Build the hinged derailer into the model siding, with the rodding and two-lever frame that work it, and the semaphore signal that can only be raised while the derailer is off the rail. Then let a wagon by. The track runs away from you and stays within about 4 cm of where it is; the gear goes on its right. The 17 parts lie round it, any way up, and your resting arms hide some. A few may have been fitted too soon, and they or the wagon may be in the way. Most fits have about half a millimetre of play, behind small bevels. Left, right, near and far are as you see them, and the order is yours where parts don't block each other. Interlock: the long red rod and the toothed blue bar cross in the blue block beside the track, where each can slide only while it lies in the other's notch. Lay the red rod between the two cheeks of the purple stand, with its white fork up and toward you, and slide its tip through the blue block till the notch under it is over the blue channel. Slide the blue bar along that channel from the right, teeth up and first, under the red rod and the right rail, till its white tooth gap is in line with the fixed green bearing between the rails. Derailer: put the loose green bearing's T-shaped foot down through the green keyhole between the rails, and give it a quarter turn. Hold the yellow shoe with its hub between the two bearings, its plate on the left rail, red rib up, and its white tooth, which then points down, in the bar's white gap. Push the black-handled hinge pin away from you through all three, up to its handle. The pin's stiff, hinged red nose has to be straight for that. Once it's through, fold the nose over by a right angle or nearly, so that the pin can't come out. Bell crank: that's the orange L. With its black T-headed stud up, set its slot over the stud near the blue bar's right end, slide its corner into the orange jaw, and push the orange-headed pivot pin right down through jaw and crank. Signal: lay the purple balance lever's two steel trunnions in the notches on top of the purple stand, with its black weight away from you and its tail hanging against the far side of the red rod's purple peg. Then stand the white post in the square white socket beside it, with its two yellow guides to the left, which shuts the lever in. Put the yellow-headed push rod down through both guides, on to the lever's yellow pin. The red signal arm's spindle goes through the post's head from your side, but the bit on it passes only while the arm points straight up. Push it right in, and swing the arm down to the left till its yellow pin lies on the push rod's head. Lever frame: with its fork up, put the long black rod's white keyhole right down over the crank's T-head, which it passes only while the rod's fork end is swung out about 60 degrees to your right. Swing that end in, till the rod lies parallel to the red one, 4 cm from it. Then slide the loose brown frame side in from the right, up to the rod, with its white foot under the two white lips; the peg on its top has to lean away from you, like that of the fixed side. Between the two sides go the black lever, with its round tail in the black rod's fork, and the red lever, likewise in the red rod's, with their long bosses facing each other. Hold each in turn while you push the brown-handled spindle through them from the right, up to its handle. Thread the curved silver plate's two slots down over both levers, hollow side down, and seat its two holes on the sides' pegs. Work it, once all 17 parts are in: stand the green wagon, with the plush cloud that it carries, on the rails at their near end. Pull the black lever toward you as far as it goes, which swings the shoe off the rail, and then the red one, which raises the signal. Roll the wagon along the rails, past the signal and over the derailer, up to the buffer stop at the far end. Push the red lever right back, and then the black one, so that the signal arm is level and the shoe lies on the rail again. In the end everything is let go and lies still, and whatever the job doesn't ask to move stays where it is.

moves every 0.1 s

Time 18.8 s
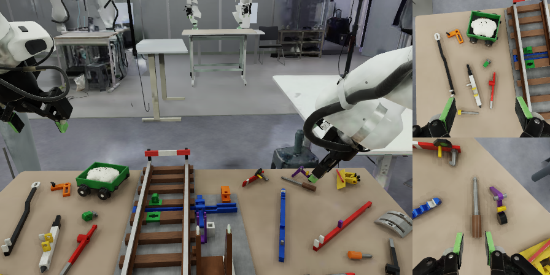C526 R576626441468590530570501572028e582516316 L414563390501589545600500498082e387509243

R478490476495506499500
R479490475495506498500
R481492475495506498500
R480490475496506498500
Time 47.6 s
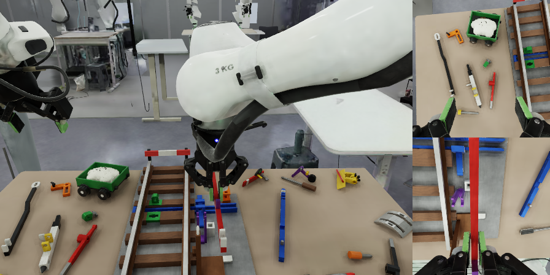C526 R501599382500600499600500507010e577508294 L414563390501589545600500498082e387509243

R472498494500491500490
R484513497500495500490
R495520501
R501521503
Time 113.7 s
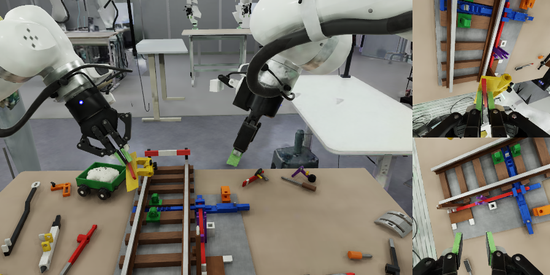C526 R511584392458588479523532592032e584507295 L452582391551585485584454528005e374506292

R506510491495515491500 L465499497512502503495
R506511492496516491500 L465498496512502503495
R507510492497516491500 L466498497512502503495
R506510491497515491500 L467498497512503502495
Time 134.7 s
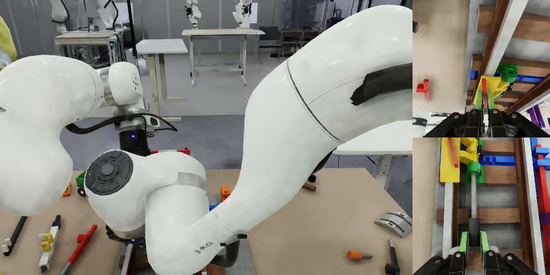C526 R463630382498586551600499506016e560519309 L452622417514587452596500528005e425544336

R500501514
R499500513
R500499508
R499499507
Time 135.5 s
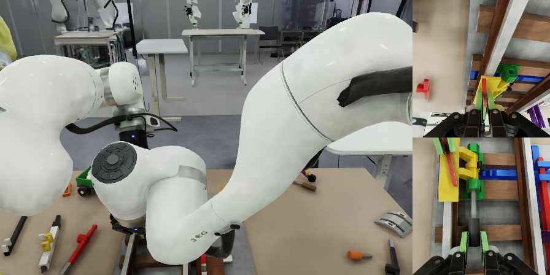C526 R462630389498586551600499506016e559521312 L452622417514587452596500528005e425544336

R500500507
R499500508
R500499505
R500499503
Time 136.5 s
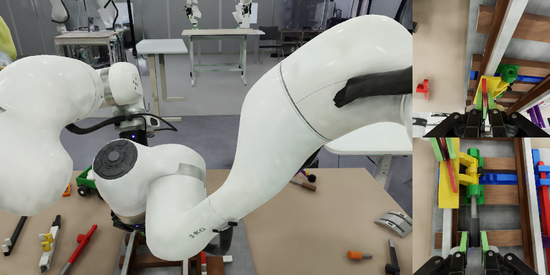C526 R462630391498586551600499506016e558521313 L452622417514587452596500528009e425544336

L499500500500500500512
L501501499
R499500498 L501495503
L500487507
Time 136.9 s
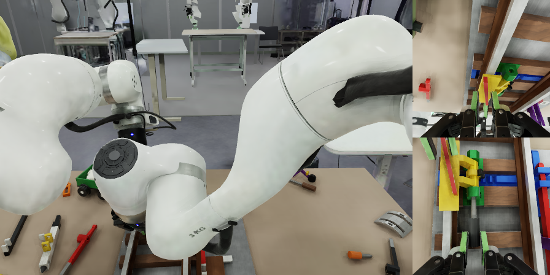C526 R462630391498586551600499506016e558522313 L451620418514587453596500528017e425544336

L498482510
L498483510
L501492506
L504499502
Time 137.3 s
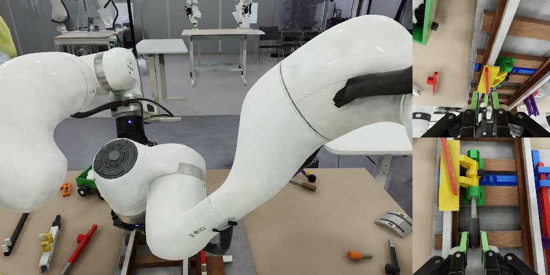C526 R462630391498586551600499506016e558522313 L450613421514587452596500528017e421546340

L504504499
L503503499
L502502500
L502502500
L502501500
L502502500
L502502500
L502502500
L503502500
L503502500
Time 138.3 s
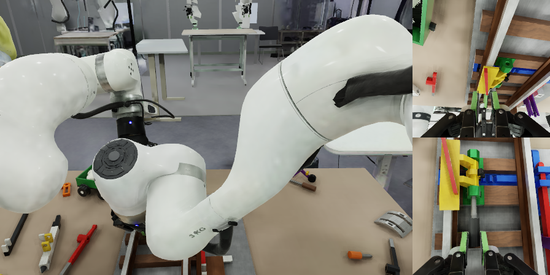C526 R462630391498586551600499506016e558521313 L450614421514587452596500528017e421547340

L502501500
hold
hold
L503502503504504498483
L505502506508509497483
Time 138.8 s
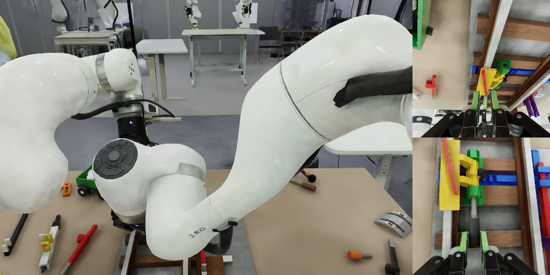C526 R462630391498586551600499506016e558521313 L451614423514588455597497523011e422546339

L506503506511512498485
L506503505512514498494
L505504507512515498500
L504504507512515498500
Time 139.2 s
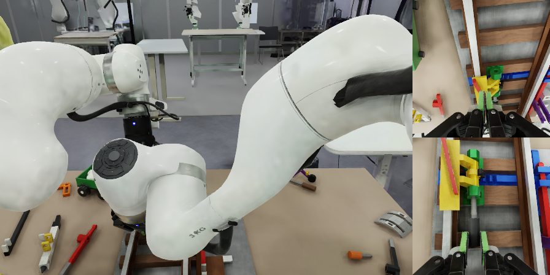C526 R462630391498586551600499506016e558521313 L454615426509595469600491501000e426539332

L504503508512515499500
L504504507512515499500
L505504507511515500500
L504505507511515500500
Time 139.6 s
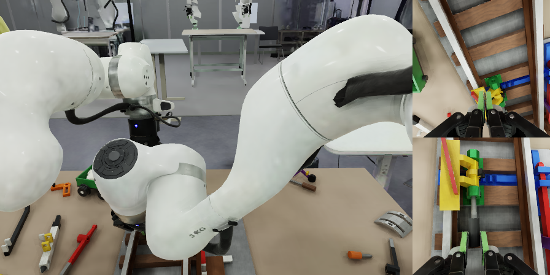C526 R462630391498586551600499506016e558521313 L456616430504599484597492477000e429534326

L504508507511515501500
L504511507511516502500
L504518505509512502500
L503520503506507501500
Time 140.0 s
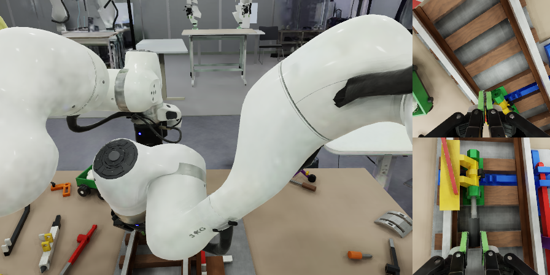C526 R462630391498586551600499506016e558521313 L458621433500600498591499458000e431531321

L500517502503505501500
L500512501
L501511500
L500512500
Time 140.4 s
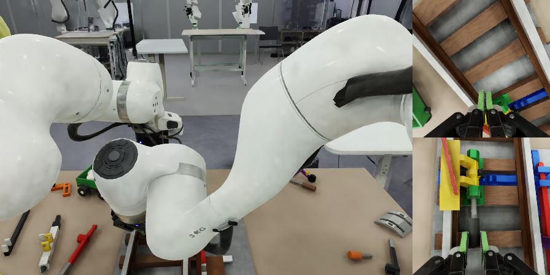C526 R462630391498586551600499506016e558521313 L458626433499600499589500455000e432532321

L500510500
L501507500
L501508500
L501509500
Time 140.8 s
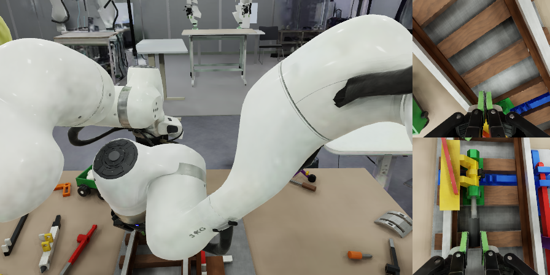C526 R462630391498586551600499506016e558521313 L457629433499600499589500455000e432533321

L501508500
L501504500
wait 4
R500500504
R499500508
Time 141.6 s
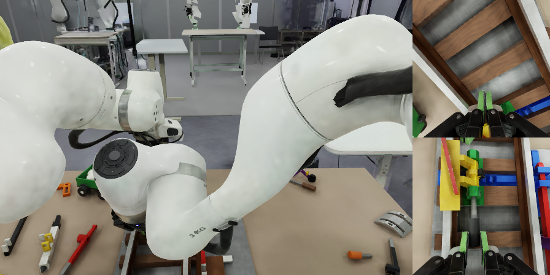C526 R462630392498586551600499506016e558522313 L458631433500600499589500455000e432533321

R499500512
R498501513
R499501511
R499501510
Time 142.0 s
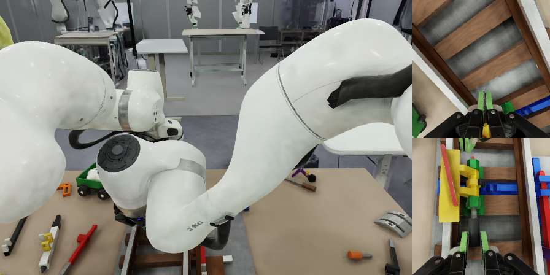C526 R462630396498586551600499506016e558523315 L458631433500600499589500455000e432533321

R499500508
R499500508
R499500508
R499501509
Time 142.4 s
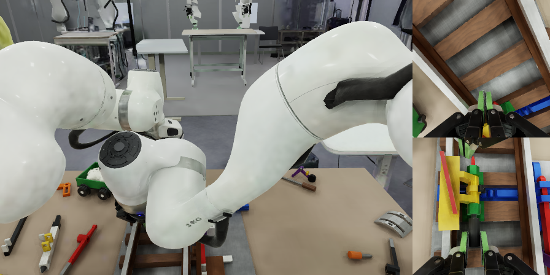C526 R462630398497586551600500506016e558524316 L458631434500600500589500455000e432533321

R499501507
R499500504
R500500502 L502500499
R500500502
R500500502
R500500502
R500500502
R500500502
R500500502
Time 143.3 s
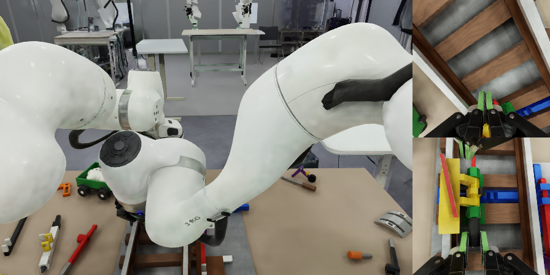C526 R462630399498586551600499506016e557524316 L458631434500600500589500455000e432533321

R500500502
hold
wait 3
R500500502 L502500501
R500500503 L505500502
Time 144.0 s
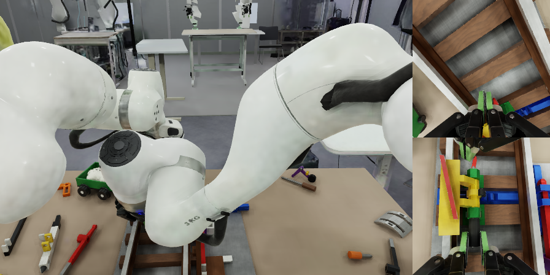C526 R462630400498586551600499506016e557524316 L458631434499600499589500455000e433533321

R500500503 L507500501
R500500503 L507500501
R500500503 L507500500
R500500503 L506500500
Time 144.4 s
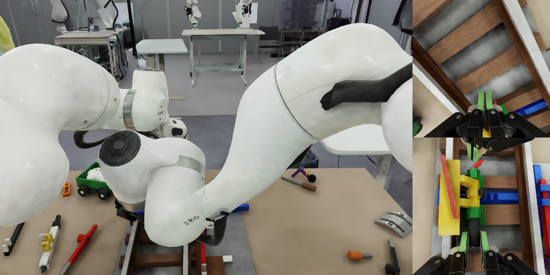C526 R462630400498586551600499506016e557525316 L461631433500600499589500455000e433534322

R500500503 L505500498
R500500503 L504500497
R500500503 L503500495
R500500503 L502499494
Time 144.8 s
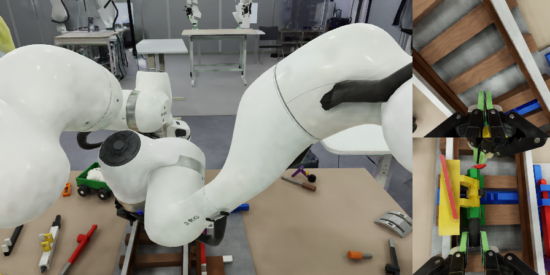C526 R462630400498586551600499506016e557525316 L463631432500600499589500455000e434534321

R500500503 L500499493
R500500503 L498499493
R500500503 L497499495
R500500503 L497499495
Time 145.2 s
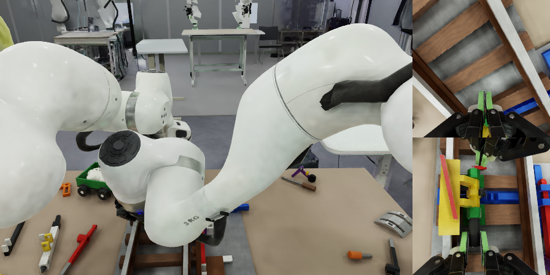C526 R462630400498586551600499506016e557525316 L464631431500600500589500455000e434533320

R500500503 L497499501
R500500503 L496499506
R500500503 L496491508
R500500503 L497484509
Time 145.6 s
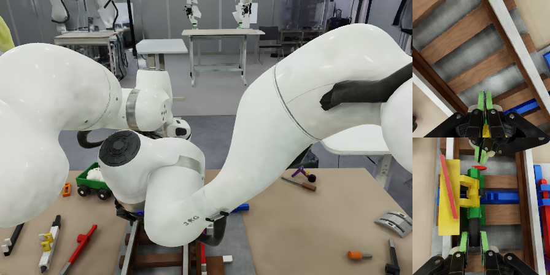C526 R462630400498586551600499506016e557525316 L464629433500600499589500455000e433534321

R500500503 L498483506
R500500503 L497487504
R500500503 L496491504
R500500503 L496490504
